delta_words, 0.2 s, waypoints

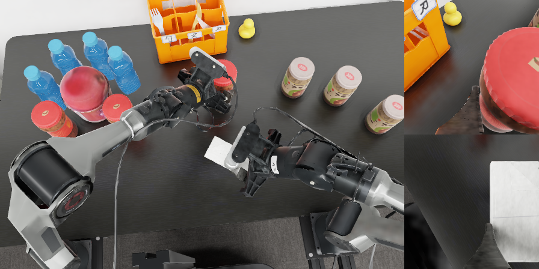R 72 746 204, -47 85 25, 46 0 89, 49. L 29 781 406, 50 67 55, 75 -1 -66, 69. Camera 895, -1 94 34, 100 1 0

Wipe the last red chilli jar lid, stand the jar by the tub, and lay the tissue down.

R tipaway 0 close 16 L left 64 up 19 near 39 tipaway 3 ccw 3 tipright 2 close 17
